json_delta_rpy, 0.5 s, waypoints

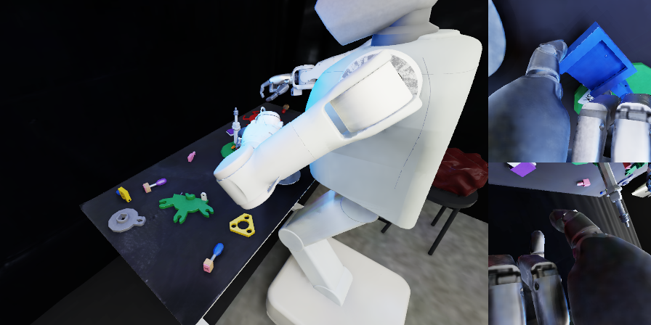R 536 -241 183, 27 58 -77, -96 12 -24, 19, tips -45 -80 199, -43 -106 199, -26 -75 100, -5 -78 93, 13 -85 83. L 403 60 44, 10 25 -96, 97 -25 3, 62, tips -50 62 199, -52 136 200, -25 77 99, -4 79 94, 15 84 84. Camera -80 660 622, 51 -60 -62, -77 -64 0

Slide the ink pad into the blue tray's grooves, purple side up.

{"right": {"position": {"x": -0.1, "y": 0.2, "z": -0.1}, "rotation": {"roll": 0.1, "pitch": 0.0, "yaw": -0.1}, "grip": 0.22, "thumb": {"thumb_x": 0.1, "thumb_y": -0.3, "thumb_z": -0.1}, "index": {"index_x": 0.2, "index_y": 0.5, "index_z": -0.2}, "middle": {"middle_x": 0.0, "middle_y": -0.1, "middle_z": -0.1}, "little": {"little_x": 0.0, "little_y": -0.1, "little_z": 0.0}}, "left": {"position": {"x": -1.8, "y": -7.8, "z": -0.5}, "rotation": {"roll": 0.1, "pitch": 0.0, "yaw": 6.7}, "grip": 0.55, "thumb": {"thumb_x": -0.2, "thumb_y": -0.6, "thumb_z": 0.0}}}
